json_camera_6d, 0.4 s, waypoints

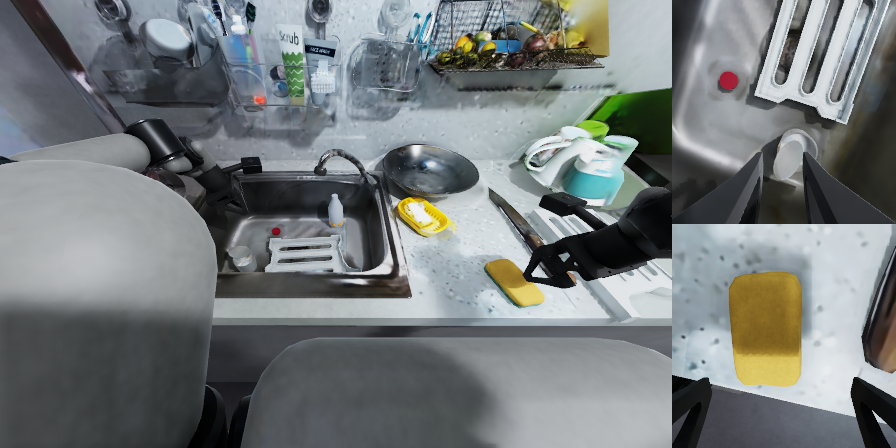R 392 85 411, -5 51 86, 97 -18 17, 89. L -242 -42 585, 31 57 76, 37 67 -65, 26. Base. Camera 441, -1 -70 -72
{"right": {"position": [0.392, 0.085, 0.411], "rotation": [-0.237, -0.844, 0.481, 0.970, -0.178, 0.166], "gripper": 0.089}, "left": {"position": [-0.242, -0.042, 0.585], "rotation": [0.875, -0.484, -0.001, 0.368, 0.667, -0.648], "gripper": 0.026}, "base": [0.000, 0.000, 0.000]}

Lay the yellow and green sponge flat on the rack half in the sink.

{"right": {"position": [0.386, 0.084, 0.411], "rotation": [-0.241, -0.847, 0.474, 0.969, -0.180, 0.170], "gripper": 0.090}, "left": {"position": [-0.247, -0.047, 0.563], "rotation": [0.836, -0.548, 0.004, 0.427, 0.646, -0.633], "gripper": 0.026}, "base": [0.000, 0.000, -0.001]}
